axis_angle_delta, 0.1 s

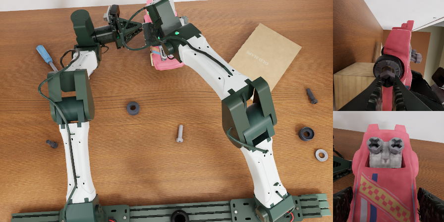R 557 18 144, 70 9 -71, 14 -99 1, 88. L 598 103 99, 22 -97 -2, 4 -2 100, 18. Camera 16 28 886, 33 -1 -94, -5 -100 -1

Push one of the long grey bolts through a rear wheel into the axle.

right position: -0.2 -0.1 -0.4; rotation: -0.26 0.92 -0.30 1.1; gripper: 7.4
left position: 0.4 -0.6 -0.1; rotation: -0.11 0.57 -0.82 3.6; gripper: 1.6
